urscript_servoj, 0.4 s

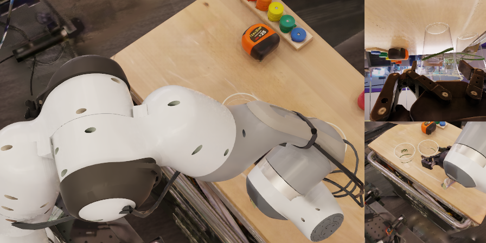R joints -16 19 -11 -128 68 105 -147, 512 -18 82, 24 85 -48, -96 27 1, 87. Camera 73 -373 1231, 26 34 -90, 80 -61 0
servoj([-0.2762, 0.3303, -0.1840, -2.2270, 1.1796, 1.8342, -2.5583])
rq_move(0)

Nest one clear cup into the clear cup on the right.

servoj([-0.2541, 0.3226, -0.1725, -2.2512, 1.1981, 1.8841, -2.5646])
